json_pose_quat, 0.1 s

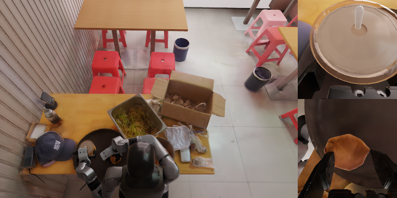R 138 176 88, -18 23 -96, 83 56 -2, 56. L 180 349 54, 79 11 -60, 15 -99 2, 76. Camera -151 -12 1193, 54 -1 -84, 0 -100 2
{"right": {"position": [0.138, 0.176, 0.088], "rotation": [0.132, -0.464, -0.874, -0.060], "gripper": 0.056}, "left": {"position": [0.180, 0.349, 0.054], "rotation": [0.023, -0.891, -0.074, -0.448], "gripper": 0.076}}

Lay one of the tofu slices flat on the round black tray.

{"right": {"position": [0.140, 0.181, 0.071], "rotation": [0.121, -0.464, -0.875, -0.064], "gripper": 0.053}, "left": {"position": [0.168, 0.355, 0.040], "rotation": [0.030, -0.896, -0.080, -0.437], "gripper": 0.073}}
